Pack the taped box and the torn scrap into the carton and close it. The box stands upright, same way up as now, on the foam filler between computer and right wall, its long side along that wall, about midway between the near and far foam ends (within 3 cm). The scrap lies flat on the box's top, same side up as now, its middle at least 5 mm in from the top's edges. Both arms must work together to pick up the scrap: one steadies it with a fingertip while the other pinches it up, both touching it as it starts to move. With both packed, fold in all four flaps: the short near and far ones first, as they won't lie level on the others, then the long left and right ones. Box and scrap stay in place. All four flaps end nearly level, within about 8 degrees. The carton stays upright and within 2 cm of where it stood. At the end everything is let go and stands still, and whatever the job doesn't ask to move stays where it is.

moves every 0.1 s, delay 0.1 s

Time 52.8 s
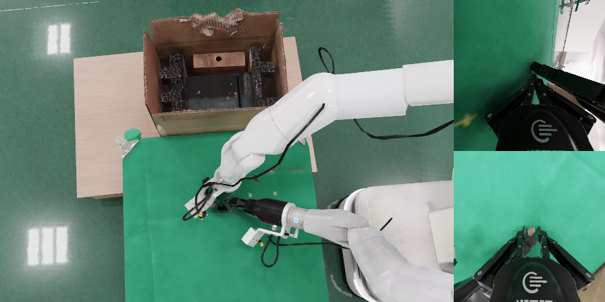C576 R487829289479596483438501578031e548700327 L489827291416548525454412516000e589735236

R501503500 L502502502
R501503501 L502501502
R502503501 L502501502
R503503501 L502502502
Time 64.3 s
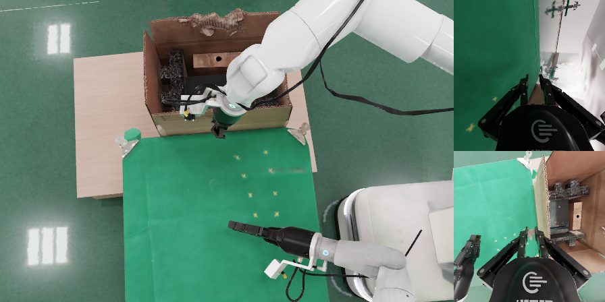C576 R492775338480598506509495599019e553661359 L501807270412541525461409513029e586734205

R503492532503506501500e508500514
R504497533503505501500e510504517
R506501537503505501500
R504501523502503501500 Le505502497
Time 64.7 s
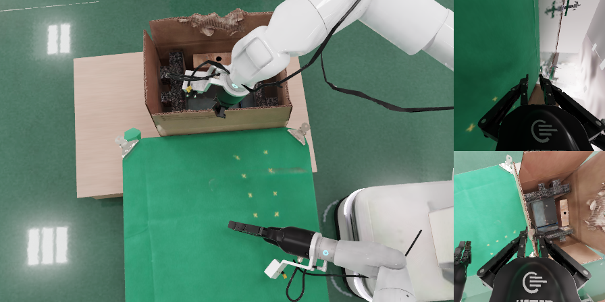C576 R494772352479597513518491598019e557660365 L501807270412541525461409513029e586734205

R504503523502503501500 Le505502497
R503505528502503501500
R505507538503504502500
R504505523502502501500
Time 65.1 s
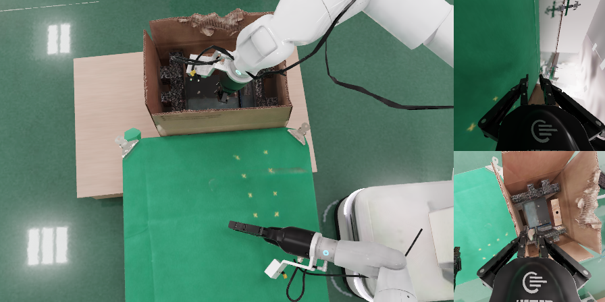C576 R495773363478596517523488597019e560661370 L502808270412541525461409513029e587735204

R504510521502502501500
R503515525502502501500
R506519533503503501500
R505522530502503502500
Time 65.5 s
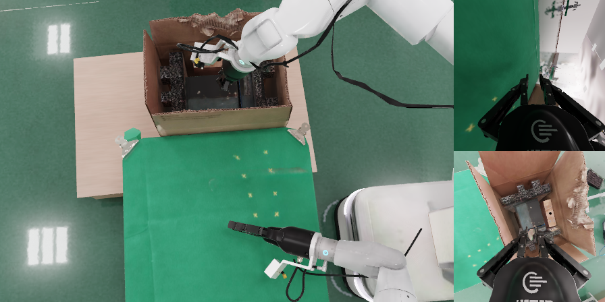C576 R496777374477595521526485595019e563664374 L501807270412541525461409513029e587735204

R505526526502503502500
R506528526502503501500
R504518515
R503519515501502501500
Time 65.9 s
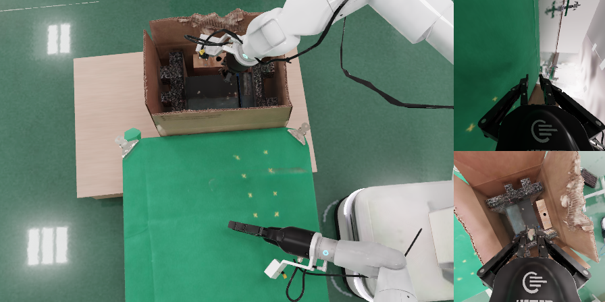C576 R498786384475594525530483594019e566669378 L501807270412541525461409513029e587735204

R501525518501502502500
R506531524502502501500
R505522518e506517505
R504521516501502501500e506517504
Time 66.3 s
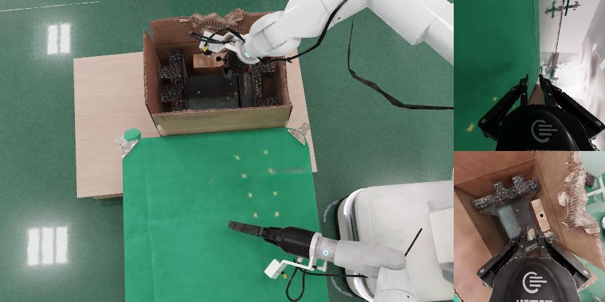C576 R499795392474593527533482593019e568674379 L501807270412541525461409513029e587735204

R502526519501503502500
R506531523502502501500
R504522516
R504522516501502501500
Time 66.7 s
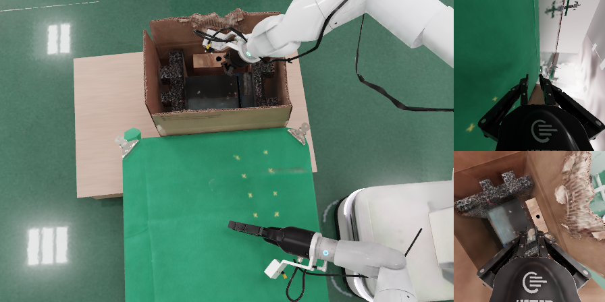C576 R500805399473591530536481591019e569681380 L501807270412541525461409513029e587735204

R502526519501502502500
R505530522502502502500
R504522515
R504522514501501501500
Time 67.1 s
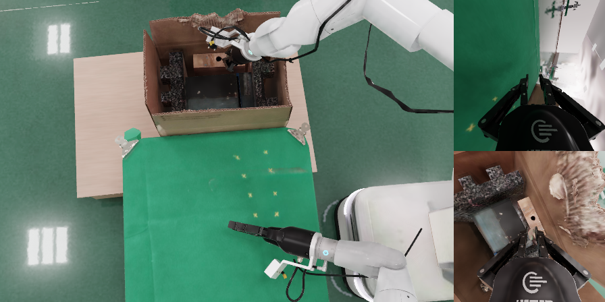C576 R501814407471590532539480590019e570687380 L501807270412541525461409513029e587735204

R502526516
R505528517501502501500
R503520510 Le504502498
R500517503 Le504502498
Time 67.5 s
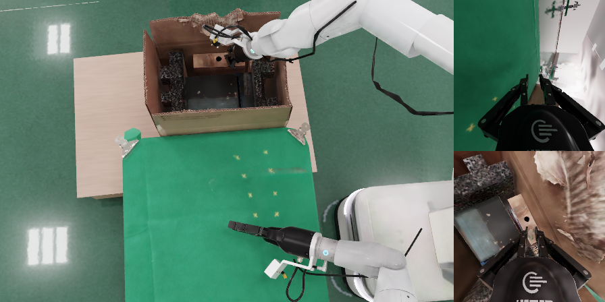C576 R502824414470589535542479589019e570694378 L501807270412541525461409513029e588735204

R498517502
R500517501
R501511500
R500509500
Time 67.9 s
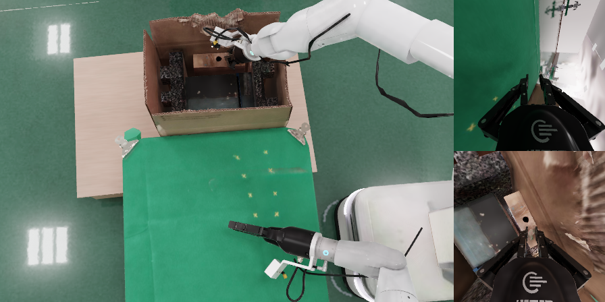C576 R502829416470589535542479589019e570699375 L502808270412541525461409513029e588735203

R499509500
R500509499
R500509498
R499509499
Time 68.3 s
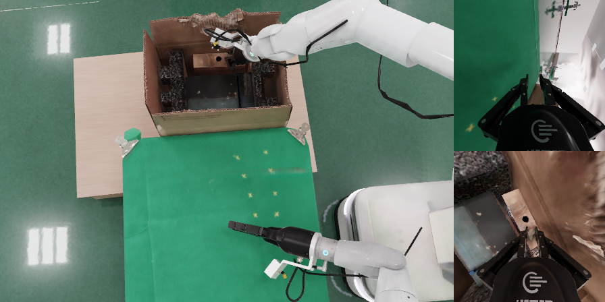C576 R502832416470589535542479589019e570702373 L501807270412541525461409513029e588735203

R499509499
R500506499
R500503498
hold
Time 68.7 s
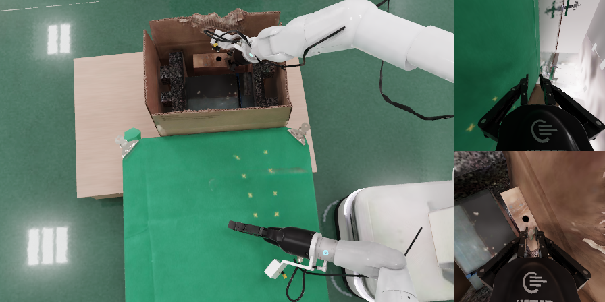C576 R502835417470589535542479589019e569704371 L501807270412541525461409513029e588735203

hold
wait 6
R500500500500500500514
R500500500500500500509
R500500500500500500505
